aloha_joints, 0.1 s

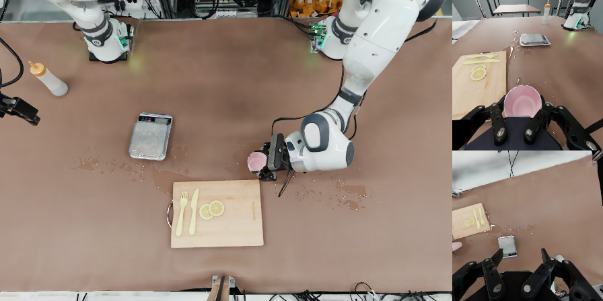R joints -2 0 5 -95 -1 96 19, 564 -488 439, 2 -3 -100, -23 -97 2, 85. L joints -13 41 -13 -100 -58 135 123, 569 125 65, -13 -72 -69, -99 17 1, 75. Camera 864 34 1036, -33 -2 -94, 0 100 -2
[-0.227, 0.714, -0.234, -1.742, -1.010, 2.353, 2.143, 0.88, -0.028, -0.008, 0.089, -1.659, -0.024, 1.677, 0.323, 1.00]

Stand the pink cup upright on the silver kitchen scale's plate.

[-0.228, 0.644, -0.236, -1.777, -1.014, 2.346, 2.109, 0.40, -0.028, -0.008, 0.089, -1.659, -0.024, 1.677, 0.323, 1.00]
